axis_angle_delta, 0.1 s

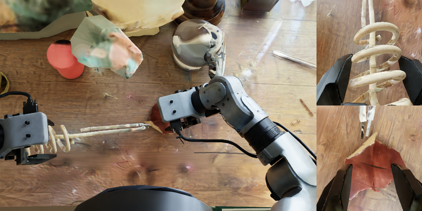R 248 -35 14, -19 58 -79, 95 30 -1, 45. L 176 192 110, 7 -56 -82, -98 -18 4, 55. Camera 129 18 689, 21 -5 -98, 4 -100 6

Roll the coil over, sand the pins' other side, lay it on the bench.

right position: -0.2 -0.2 -0.3; rotation: -0.58 0.79 -0.21 1.6; gripper: 4.4
left position: 1.5 -1.2 1.1; rotation: 0.85 0.03 -0.52 3.7; gripper: 1.4
